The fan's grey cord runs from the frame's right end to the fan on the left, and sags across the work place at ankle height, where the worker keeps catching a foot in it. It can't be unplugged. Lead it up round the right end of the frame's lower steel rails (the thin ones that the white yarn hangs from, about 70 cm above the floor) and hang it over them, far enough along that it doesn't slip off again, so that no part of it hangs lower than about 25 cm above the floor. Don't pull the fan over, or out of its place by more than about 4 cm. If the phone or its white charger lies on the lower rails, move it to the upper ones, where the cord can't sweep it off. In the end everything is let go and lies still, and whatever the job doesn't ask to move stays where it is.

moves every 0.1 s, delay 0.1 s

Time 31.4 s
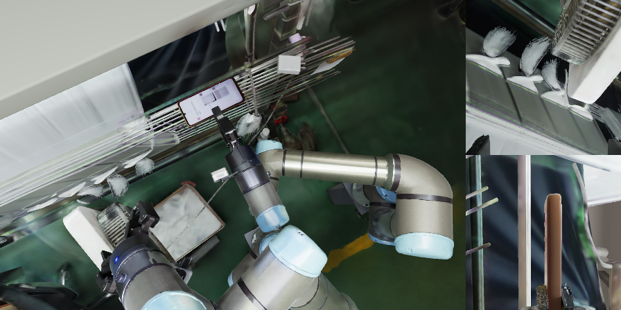C580 R487677313455501589500400501012 L441645239445579529454500411088

R499505501
R500505501
R500505501501500500490
R500504501
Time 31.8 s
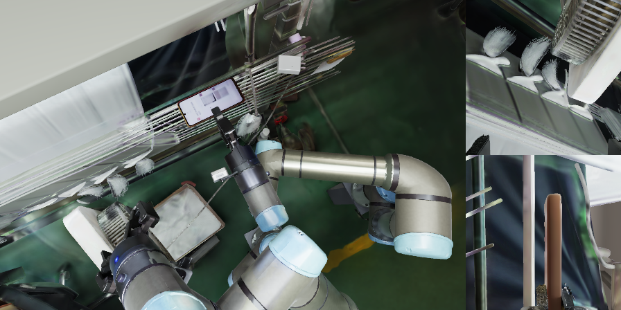C580 R487679313455501589500400501012 L441645239445579529454500411088

R499504501
R499504501
R499504501
R500504500
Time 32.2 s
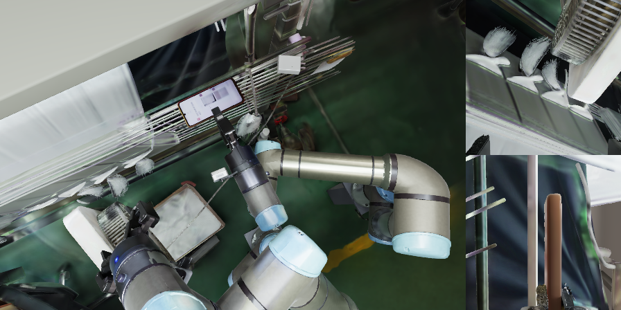C580 R487680313455500589500400500012 L441645239445579529454500411088

R500504500
R500504500
R500504500
R500503500
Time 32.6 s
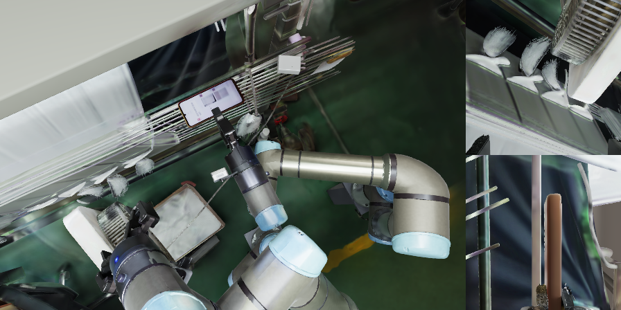C580 R487680313455500589500400500012 L441645239445579529454500411088

R500502500
hold
hold
R500502500500500500540
R500503500500500500540
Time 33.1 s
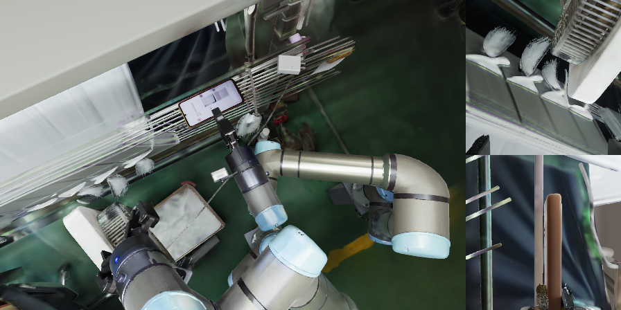C580 R487681313455500589500400500012 L441645239445579529454500411088

R500502500500500500540
R499501500500500500540
R502500496500500500540
R504500492500500500540
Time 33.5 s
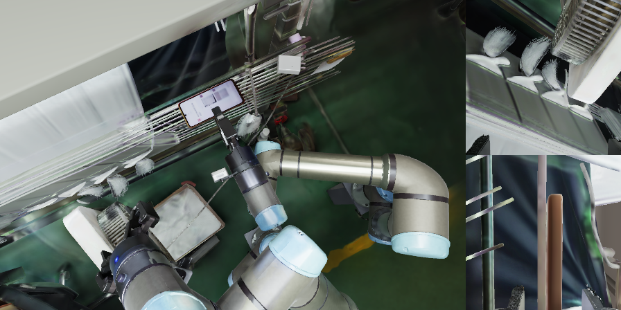C580 R487682313455500589500400500060 L441645239445579529454500411088

R506500489500500500527
R506499490500500500515
R505499491
R505498492
